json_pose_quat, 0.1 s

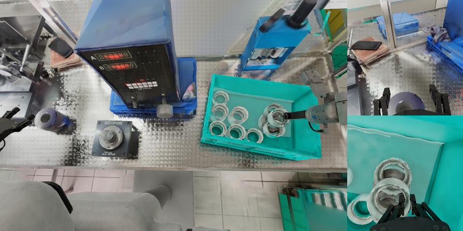R 350 -587 96, 24 1 -97, 2 -100 0, 10. L 359 438 186, 88 -36 -30, -38 -93 -1, 72. Camera 140 -199 735, 33 8 -94, 1 -100 -9
{"right": {"position": [0.350, -0.587, 0.096], "rotation": [0.001, -0.992, -0.012, -0.123], "gripper": 0.010}, "left": {"position": [0.359, 0.438, 0.186], "rotation": [0.110, 0.791, -0.157, 0.581], "gripper": 0.072}}

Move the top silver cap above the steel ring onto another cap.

{"right": {"position": [0.350, -0.586, 0.097], "rotation": [0.005, -0.992, -0.011, -0.124], "gripper": 0.000}}
